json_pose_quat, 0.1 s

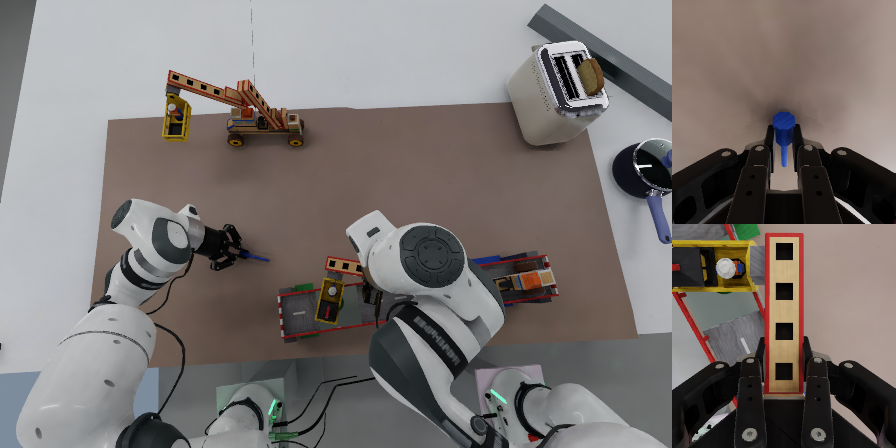R 375 61 262, 3 9 -100, 97 -25 1, 32. L 461 400 22, -15 -48 -86, 95 -30 0, 17. Camera 324 140 934, 23 -2 -97, -5 -100 1
{"right": {"position": [0.375, 0.061, 0.262], "rotation": [0.024, -0.790, -0.612, -0.040], "gripper": 0.032}, "left": {"position": [0.461, 0.400, 0.022], "rotation": [0.155, 0.778, 0.571, -0.210], "gripper": 0.017}}

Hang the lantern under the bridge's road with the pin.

{"right": {"position": [0.375, 0.060, 0.264], "rotation": [0.028, -0.792, -0.608, -0.043], "gripper": 0.000}, "left": {"position": [0.461, 0.401, 0.023], "rotation": [0.152, 0.779, 0.572, -0.207], "gripper": 0.000}}
